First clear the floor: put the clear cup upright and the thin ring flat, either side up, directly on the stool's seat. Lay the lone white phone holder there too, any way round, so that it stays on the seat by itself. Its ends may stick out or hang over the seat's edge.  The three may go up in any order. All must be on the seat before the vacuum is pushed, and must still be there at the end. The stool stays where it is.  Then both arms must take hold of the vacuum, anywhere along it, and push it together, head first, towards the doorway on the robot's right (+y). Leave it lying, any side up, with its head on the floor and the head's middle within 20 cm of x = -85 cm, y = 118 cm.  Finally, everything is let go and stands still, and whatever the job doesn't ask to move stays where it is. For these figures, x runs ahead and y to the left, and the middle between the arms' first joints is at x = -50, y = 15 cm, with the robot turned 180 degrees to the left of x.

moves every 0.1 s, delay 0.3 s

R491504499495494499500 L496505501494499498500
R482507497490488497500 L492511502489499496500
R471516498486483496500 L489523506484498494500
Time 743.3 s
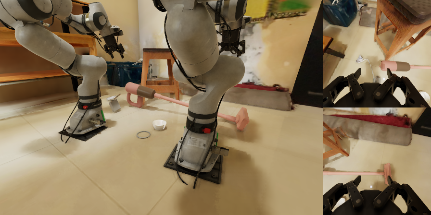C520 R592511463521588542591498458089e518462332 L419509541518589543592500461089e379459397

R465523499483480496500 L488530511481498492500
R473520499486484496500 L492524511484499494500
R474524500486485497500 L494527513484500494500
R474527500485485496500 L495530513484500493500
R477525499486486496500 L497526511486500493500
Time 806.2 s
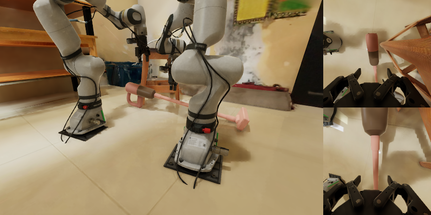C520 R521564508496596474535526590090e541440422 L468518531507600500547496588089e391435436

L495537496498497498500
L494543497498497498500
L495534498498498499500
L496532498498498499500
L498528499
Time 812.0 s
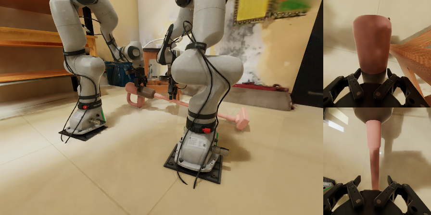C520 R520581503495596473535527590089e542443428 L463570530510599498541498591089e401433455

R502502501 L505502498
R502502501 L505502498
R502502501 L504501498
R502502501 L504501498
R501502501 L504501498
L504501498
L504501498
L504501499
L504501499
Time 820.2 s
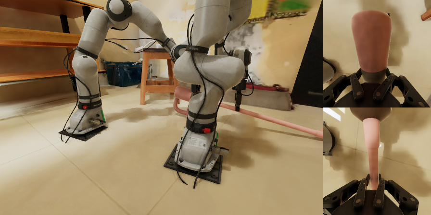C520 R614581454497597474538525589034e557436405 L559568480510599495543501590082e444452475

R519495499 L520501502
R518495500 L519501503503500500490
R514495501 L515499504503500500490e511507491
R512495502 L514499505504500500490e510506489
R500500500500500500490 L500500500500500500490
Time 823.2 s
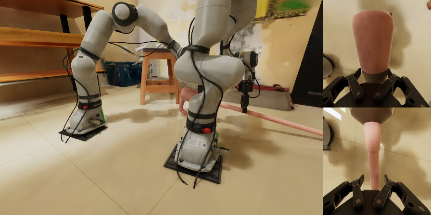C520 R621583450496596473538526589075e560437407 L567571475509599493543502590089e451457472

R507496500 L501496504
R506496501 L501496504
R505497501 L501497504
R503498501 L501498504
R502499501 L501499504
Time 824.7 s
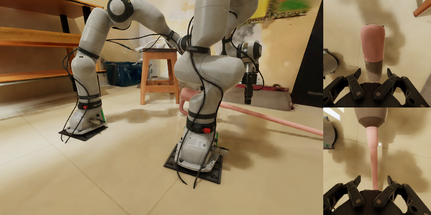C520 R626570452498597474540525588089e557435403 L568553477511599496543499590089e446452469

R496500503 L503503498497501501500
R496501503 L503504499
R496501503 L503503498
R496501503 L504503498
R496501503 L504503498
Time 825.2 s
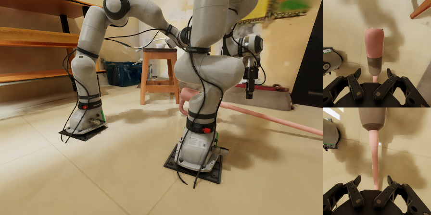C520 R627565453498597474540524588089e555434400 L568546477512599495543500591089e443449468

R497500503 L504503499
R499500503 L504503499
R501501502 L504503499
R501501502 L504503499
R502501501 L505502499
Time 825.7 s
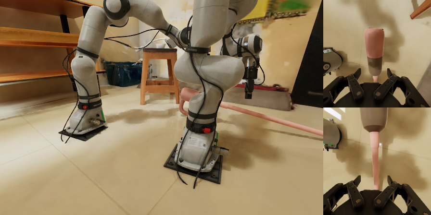C520 R625565453498596473539525589089e555434400 L567546477512599495543500590089e443449468

R502501501 L505502499
R502501501 L504501499
R502501501 L504501499
R502501501 L503500500
R502502501 L503500500
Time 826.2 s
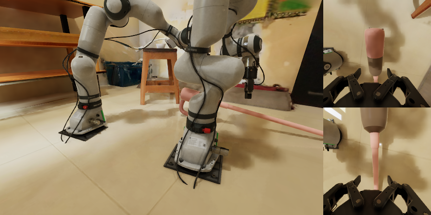C520 R625564453498596473538526589089e555434400 L568546476511599494543501590089e444450468

R501502501 L503501500
L503501500
L503501500
L503501500
L503501500
L503501500
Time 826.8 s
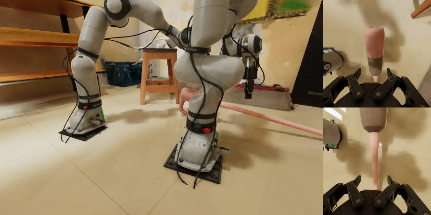C520 R626565454497596473538526589089e555435401 L568546476511599494543501590089e444450468

L502500500
L502500500
hold
hold
hold
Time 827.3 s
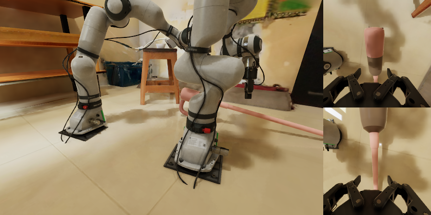C520 R626565454497596473538526589089e556435401 L568547477511599493543501590089e445450468

hold
hold
hold
hold
hold
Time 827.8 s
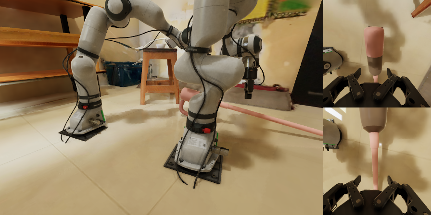C520 R626565454497596473538526589089e556435401 L569547477511599493543502590089e445450468

hold
hold
hold
hold
hold
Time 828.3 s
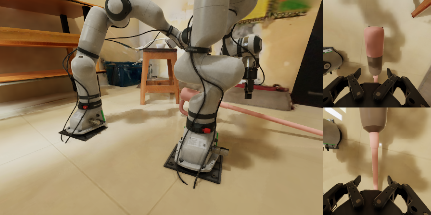C520 R626565454497596473538526589089e556435401 L569547477511599493543502590089e445450468

hold
hold
hold
hold
hold
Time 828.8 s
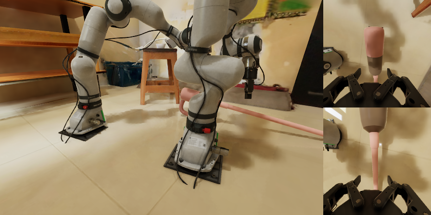C520 R626565454497596473538526589089e556435401 L569547477511599493543502590089e445450468

done
